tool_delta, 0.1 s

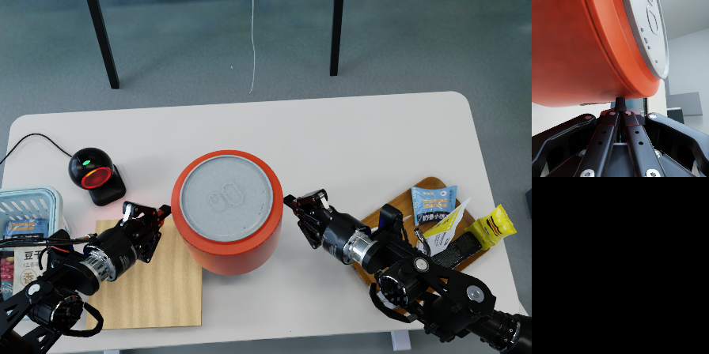R 46 896 335, -65 41 64, -5 -86 50, 0. L -185 896 315, 51 47 72, -5 -82 57, 0. Camera 1068, 0 92 39, 100 0 0

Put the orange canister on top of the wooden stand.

R550511507496513498500 L475506486496489501500
